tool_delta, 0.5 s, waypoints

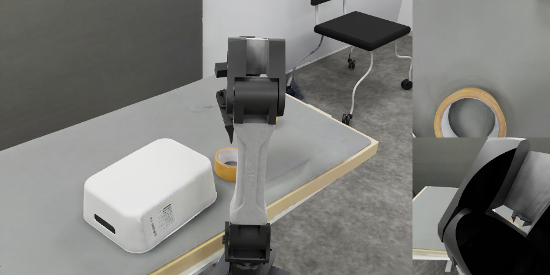R 86 634 951, -8 94 34, 97 0 22, 47. Camera 743, 0 55 83, 100 0 0

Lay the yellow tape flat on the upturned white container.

R492517516501500501499
